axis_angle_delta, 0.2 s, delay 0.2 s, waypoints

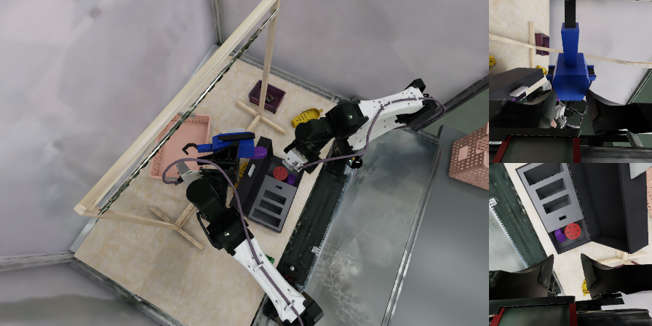R 161 -117 183, 19 50 -85, 95 -30 4, 61. L 342 12 361, 39 -88 -26, 14 -22 97, 62. Camera 206 209 1007, 14 -27 -95, -89 -46 0

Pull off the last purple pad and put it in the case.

right position: 5.5 3.4 7.2; rotation: 0.75 -0.38 -0.54 38.2; gripper: 6.2
left position: 0.0 0.0 0.0; rotation: -0.02 -0.84 0.55 0.7; gripper: 2.2
